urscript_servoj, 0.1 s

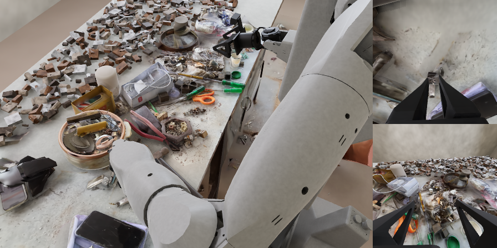R joints 30 -4 -4 125 -5 -27 1, 452 -260 194, 93 -1 -36, -1 -100 1, 89. L joints 31 68 -69 -96 -23 1 58, 432 391 21, -1 -4 -100, -87 49 -1, 22. Camera 52 754 904, 32 -59 -74, -88 -48 0
servoj([0.5190, -0.0692, -0.0669, 2.1864, -0.0824, -0.4708, 0.0133]) # right
rq_move(2) # right
servoj([0.5422, 1.1895, -1.2002, -1.6715, -0.4096, 0.0137, 1.0142]) # left
rq_move(193) # left

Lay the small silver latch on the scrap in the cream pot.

servoj([0.5489, 1.2038, -1.1935, -1.6954, -0.4060, 0.0237, 1.0371]) # left
rq_move(255) # left
